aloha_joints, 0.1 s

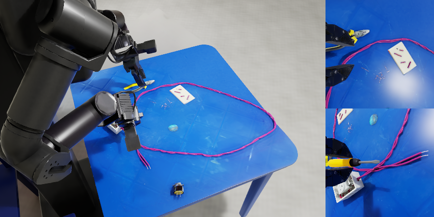R joints 40 -24 30 -127 -124 -31 -46, 118 -64 121, 16 43 -89, -98 15 -11, 21. L joints 19 25 -20 -124 45 70 39, 238 157 106, 32 -2 -95, -30 -95 -8, 41. Camera -17 -745 1040, 23 59 -77, 93 -36 0
[0.323, 0.440, -0.347, -2.173, 0.788, 1.226, 0.688, 0.40, 0.705, -0.415, 0.531, -2.215, -2.166, -0.537, -0.809, 0.20]

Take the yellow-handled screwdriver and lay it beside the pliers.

[0.328, 0.488, -0.413, -2.222, 0.752, 1.202, 0.668, 0.39, 0.590, -0.395, 0.558, -2.177, -2.121, -0.515, -0.907, 0.00]
